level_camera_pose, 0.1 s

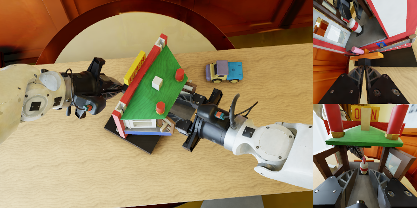R 30 882 263, -82 33 46, 49 -1 87, 30. L -89 917 322, 68 69 26, -38 63 -68, 0. Camera 1064, 0 96 29, 100 0 0
R508721316418533546549499587030 L478729331568569526462563432000

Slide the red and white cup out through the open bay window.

R505720318418533546549499587029 L479729330568569525462563432000
